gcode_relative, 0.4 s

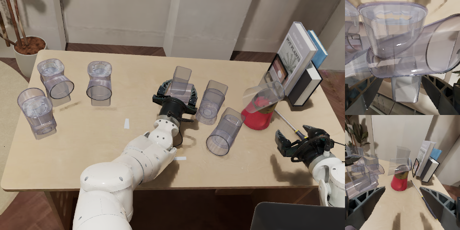R 521 -264 168, 92 12 -37, 20 -96 18, 85. L 700 65 128, 96 -24 11, 24 97 0, 70. Camera -27 188 851, 63 -10 -77, 2 -99 14

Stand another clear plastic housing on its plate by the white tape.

T2 G91 G1 X-0.5 Y0.3 Z-10.2 A-0.1 B-0.7 C-0.4 S29.3
